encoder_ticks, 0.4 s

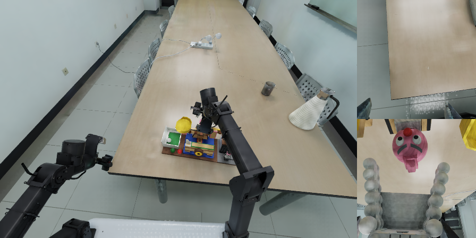R joints 16 108 115 -54 18 -155, 498 -216 264, 70 -11 -71, 25 96 10, 72. L joints -9 54 56 -48 2 4, 269 251 203, 66 -15 -73, -24 -97 -2, 67. Camera -64 -69 820, 67 0 -74, 2 -100 2
2233,3278,3361,1435,2252,290,72,1943,2662,2690,1500,2073,2097,67

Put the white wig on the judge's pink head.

2245,3274,3278,1519,2259,207,31,1943,2662,2690,1500,2073,2097,68
